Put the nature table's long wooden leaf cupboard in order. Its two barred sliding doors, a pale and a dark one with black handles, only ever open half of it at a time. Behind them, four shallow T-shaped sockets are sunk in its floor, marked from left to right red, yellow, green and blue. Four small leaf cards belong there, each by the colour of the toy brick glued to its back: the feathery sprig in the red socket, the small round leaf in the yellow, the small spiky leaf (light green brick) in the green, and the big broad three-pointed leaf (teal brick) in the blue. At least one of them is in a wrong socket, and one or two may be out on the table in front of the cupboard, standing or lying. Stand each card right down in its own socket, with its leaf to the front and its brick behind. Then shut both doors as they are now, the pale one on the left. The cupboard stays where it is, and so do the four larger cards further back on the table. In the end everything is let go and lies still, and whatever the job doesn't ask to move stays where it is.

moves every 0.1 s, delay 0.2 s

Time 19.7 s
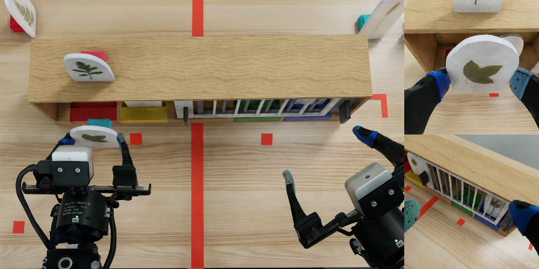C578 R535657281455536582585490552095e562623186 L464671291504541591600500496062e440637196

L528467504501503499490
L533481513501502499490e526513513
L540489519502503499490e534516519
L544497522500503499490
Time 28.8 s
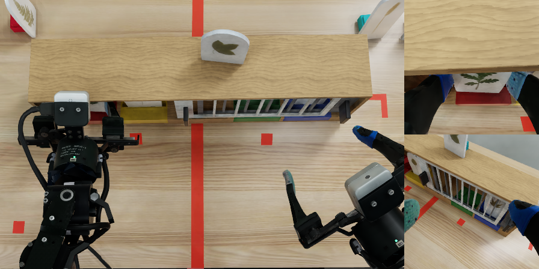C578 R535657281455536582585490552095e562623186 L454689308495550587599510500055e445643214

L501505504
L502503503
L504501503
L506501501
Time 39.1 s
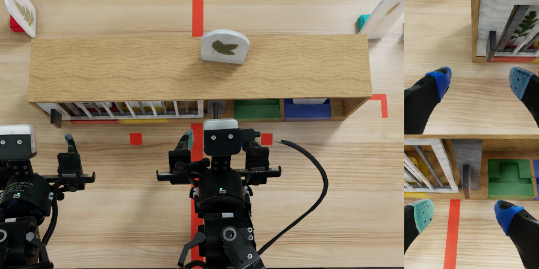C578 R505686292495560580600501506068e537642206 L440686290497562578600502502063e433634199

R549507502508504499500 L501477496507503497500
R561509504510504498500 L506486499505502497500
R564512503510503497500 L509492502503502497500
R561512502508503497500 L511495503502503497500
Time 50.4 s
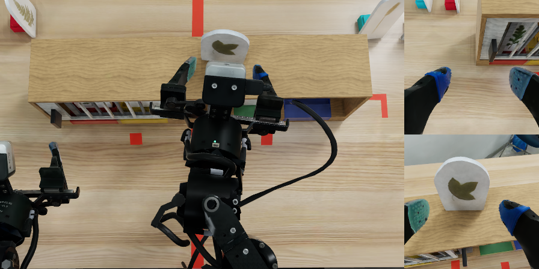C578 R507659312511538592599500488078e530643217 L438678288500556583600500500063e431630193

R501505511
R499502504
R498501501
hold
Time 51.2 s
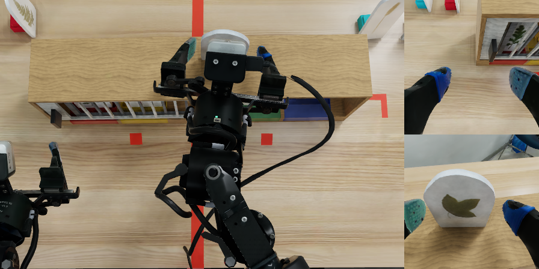C578 R508662318512538592599499488082e528643223 L438678288500556583600500500063e431630193

R500500500500500500468
R500500500500500500468
R500500500500500500480
R500500500500500500488
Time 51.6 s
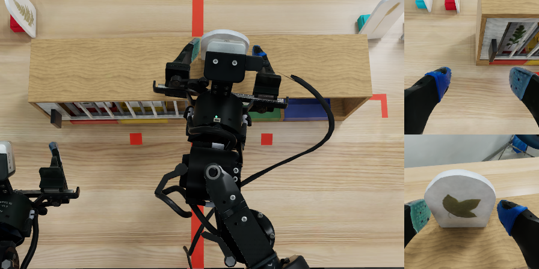C578 R508662318512538592599499488062e528643223 L438678288500556583600500500063e431630193

R500500500500500500488
R500500500500500500488
R500491500
R500482500
R509484491501499499490
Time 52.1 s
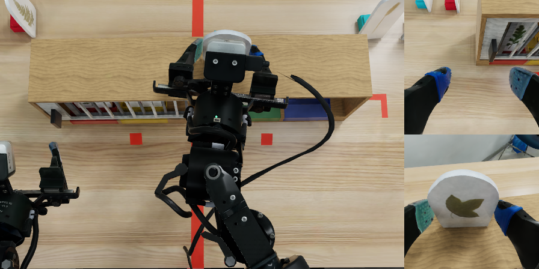C578 R508662318512538592599500488062e529643223 L438678288500556583600500500063e431630193

R517491482500498499490
R530501465497498498490
R537500456497498498490
R541499451497498498490
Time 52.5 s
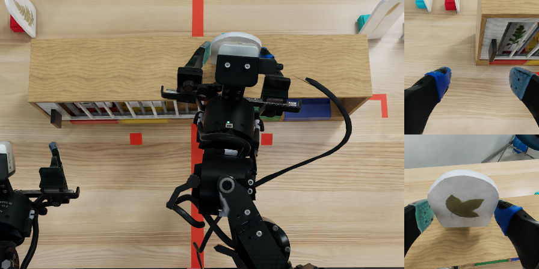C578 R512657314510538592599499490062e534643218 L438678288500556583600500500063e431630193

R540499451497497498490e527481444
R535501459497497498490e518479451
R530506467497499498490
R524518482497499497490
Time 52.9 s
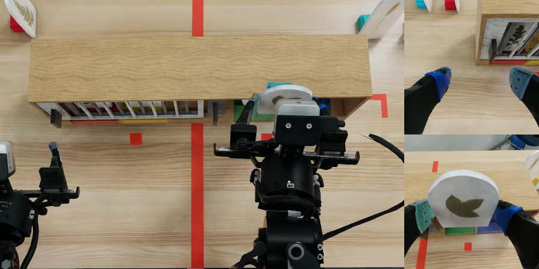C578 R527657296507542591600496494062e546639201 L438678288500556583600500500063e431630193

R519531491497498497490
R520547498496497497490
R522559500494497497490
R522555504495497496490
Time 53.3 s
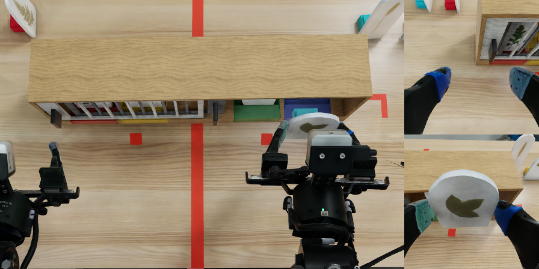C578 R535665291505543590600494497062e550634193 L438678288500556583600500500063e431630193

R519545507496498497490
R512530517498499498490
R508518525
R502507532
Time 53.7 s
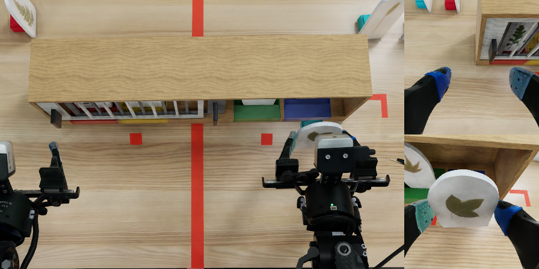C578 R542684293504549587600491501062e551637199 L438678288500556583600500500063e431630193

R499504532
R499503528
R499503524
R499502513
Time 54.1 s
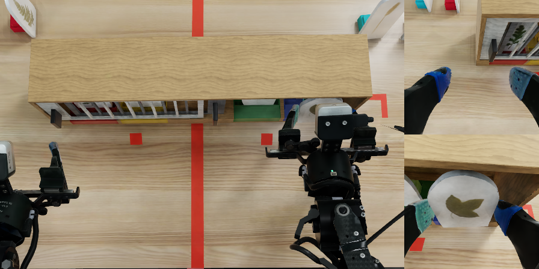C578 R544688306504548588599490501062e550640210 L438678288500556583600500500063e431630193

R499501504
R499502499
R499502498
R499502499
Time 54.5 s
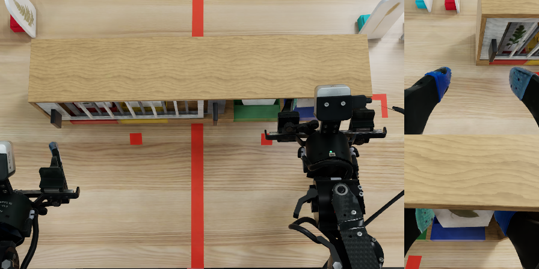C578 R544688310504547588600490501062e549641214 L438678288500556583600500500063e431630193

hold
hold
hold
hold
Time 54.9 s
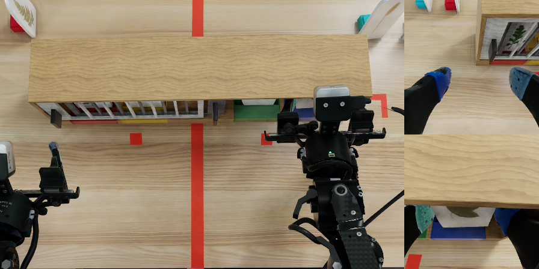C578 R544688309504548588599490501062e549641215 L438678288500556583600500500063e431630193

R499503501499500499490
R497506503499501499490
R497506505
R498505505
R498502504
R496501502
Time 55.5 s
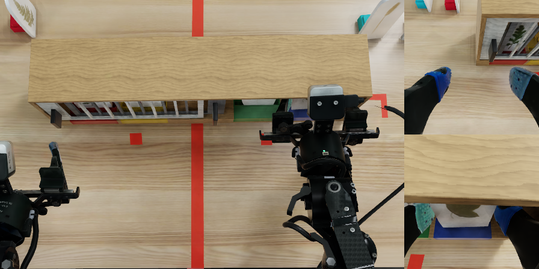C578 R542691310504550587600490501062e548642216 L438678288500556583600500500063e431630193

R494501501
R494501501
R494501502
R494501503
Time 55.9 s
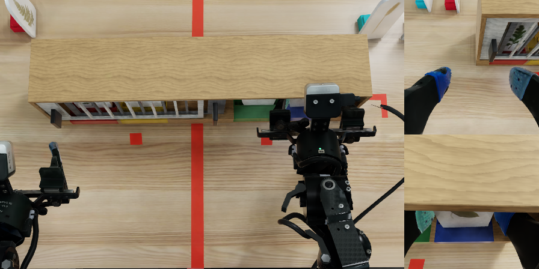C578 R542691311506549587599489499062e547642217 L438678288500556583600500500063e431630193

R496503502502499503490
R497505501504499505490
R498506499505499506490
R499505498505500506490
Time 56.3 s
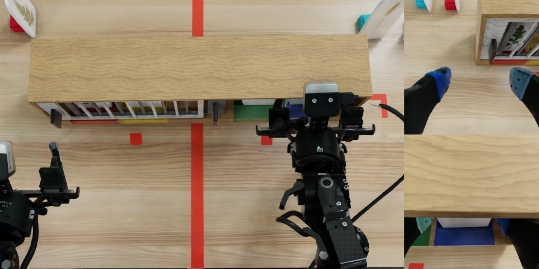C578 R542691312505546589600490499062e546642218 L438678288500556583600500500063e431630193

R500505497505500507490
R501504497505499507490
R500503497503499504490
R499502498
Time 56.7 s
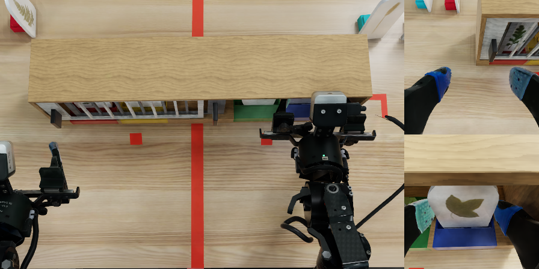C578 R542692311502539592600498498062e546642218 L438678288500556583600500500063e431630193

hold
R499501499
R499502499
R499502499
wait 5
R499501499499500500514
R499501499499500500514
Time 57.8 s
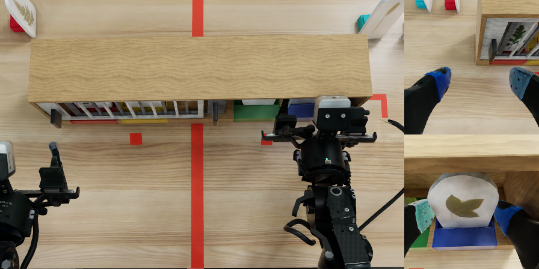C578 R543692311501537593600500499062e546642218 L438678288500556583600500500063e431630193

R500499500500500500510
R503496502
R503497502
R503498501
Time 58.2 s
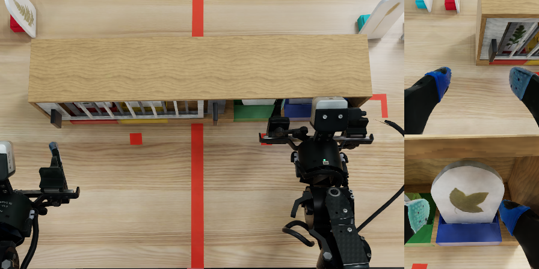C578 R541693311500539592600501500074e545642217 L438678288500556583600500500063e431630193

R504497497
R505497492
R504498482
R502498475
R494497473497500499500
R487495476495500499500
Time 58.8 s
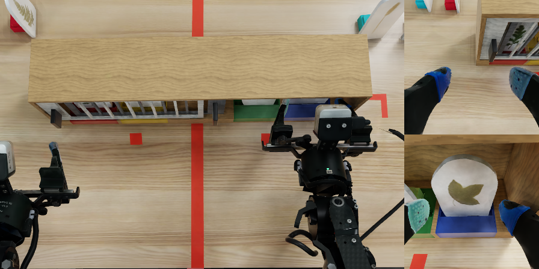C578 R542693305500539592600501500074e546641212 L438678288500556583600500500063e431630193

R472490480491499500500
R460489481487499500500
R451485483486498501500
R451485483485498502500
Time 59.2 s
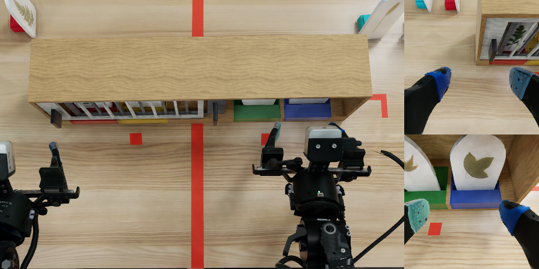C578 R534691295501551586600499499074e545640204 L438678288500556583600500500063e431630193

R454486488489498502500
R455487493494499501500
R460490501500499501500
R463491510505499501500e485505513
